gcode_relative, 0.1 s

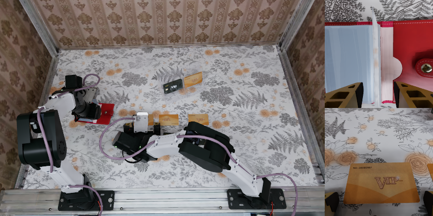R 296 108 17, 87 1 -50, 0 -100 -2, 93. L 347 329 33, 28 -6 -96, -15 -99 1, 35. Camera -162 -1 947, 50 3 -86, 0 -100 -3

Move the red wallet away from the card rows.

T1 G91 G1 X-0.4 Y-1.2 Z4.9 A-0.3 B0.3 C0.0 S93.8
T2 G91 G1 X0.3 Y0.5 Z11.1 A0.0 B0.3 C0.0 S35.0
